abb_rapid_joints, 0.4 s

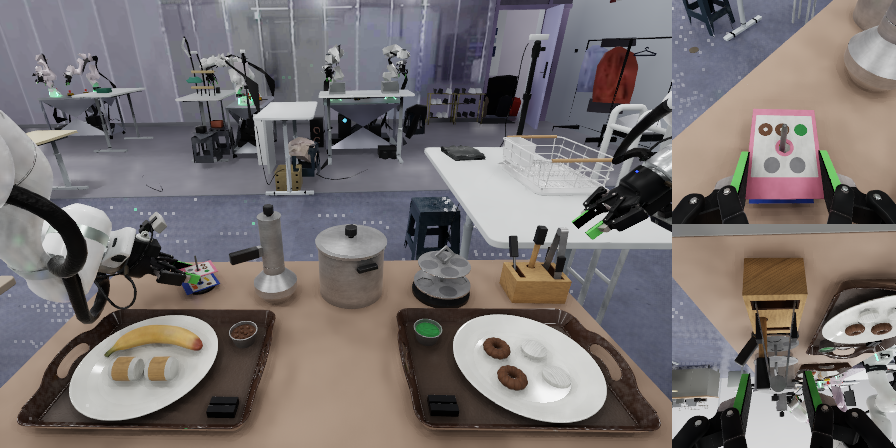R joints -19 41 -16 -61 48 74 60, 654 -564 181, 0 68 -74, -100 2 1, 52. L joints -8 21 18 -117 -85 126 125, 666 373 48, 48 -67 -57, -80 -59 2, 64. Camera -102 -24 555, 90 3 -43, 3 -100 -2
T_ROB_R: MoveAbsJ [-19.4,40.8,-15.6,-60.6,47.6,74.3,60.0], vmax, fine, tool0;
T_ROB_R: g_MoveTo 51.9;
T_ROB_L: MoveAbsJ [-7.6,21.3,18.5,-116.9,-84.5,126.0,124.6], vmax, fine, tool0;
T_ROB_L: g_MoveTo 64.3;

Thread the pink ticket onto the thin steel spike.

T_ROB_L: MoveAbsJ [-7.2,23.1,18.0,-116.4,-85.9,126.2,126.2], vmax, fine, tool0;
T_ROB_L: g_MoveTo 23.9;
